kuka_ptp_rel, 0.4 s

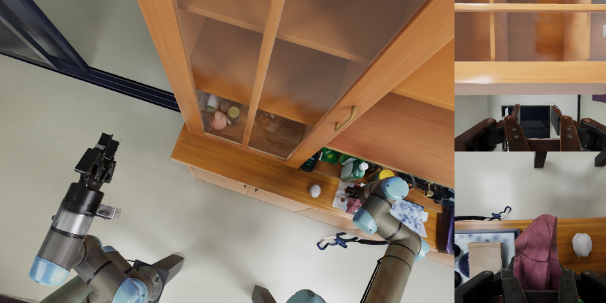R joints 69 -69 90 -112 -91 -19, 623 -408 131, 0 0 -100, 3 100 0, 49. L joints 67 -127 113 -166 -67 -89, 434 379 682, 100 0 0, 0 0 -100, 45. Camera 338 52 1363, 24 8 -97, 33 -94 0

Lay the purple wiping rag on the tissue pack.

R: PTP_REL {A1 -8.71, A2 5.95, A3 -9.38, A4 3.05, A5 0.09, A6 -8.28}
R: GRIP(48.6)
L: GRIP(45.1)
